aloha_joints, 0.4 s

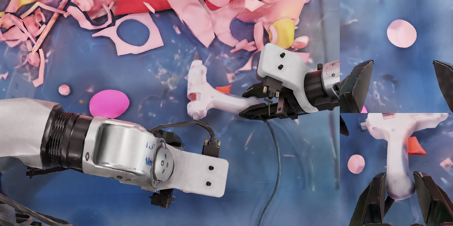R joints -54 -60 45 19 37 26 77, 260 -146 76, -12 70 -70, 87 -26 -41, 30. L joints -93 27 -77 -20 -89 75 5, 151 -31 74, -12 -26 -96, -98 18 8, 69. Camera 174 -8 714, 11 -2 -99, 2 -100 3
[-1.628, 0.471, -1.352, -0.347, -1.551, 1.306, 0.084, 0.84, -0.938, -1.051, 0.779, 0.335, 0.648, 0.448, 1.337, 0.36]

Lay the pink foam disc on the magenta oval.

[-1.637, 0.362, -1.372, -0.272, -1.627, 1.314, 0.209, 0.86, -0.943, -1.054, 0.786, 0.337, 0.653, 0.445, 1.335, 0.00]
